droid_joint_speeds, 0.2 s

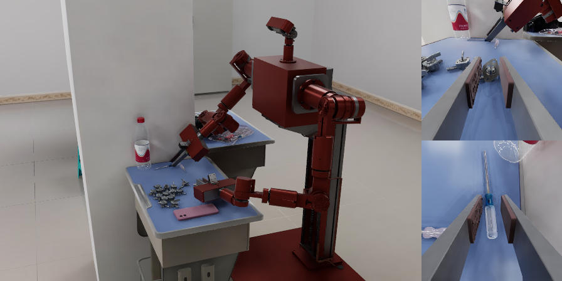R joints 138 -92 6 98 4 -115 -113, 435 -197 21, 65 -25 -71, 6 -92 38, 21. L joints -96 -81 117 -94 -87 56 78, 392 59 32, 15 -98 -14, -99 -15 0, 20. Camera 943 1677 830, -32 -88 -34, -94 34 0

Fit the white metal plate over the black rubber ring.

[0.01, 0.01, 0.00, 0.02, -0.02, 0.00, 0.00, 0.77, -0.02, -0.04, 0.04, 0.01, 0.05, -0.03, -0.03, 0.84]
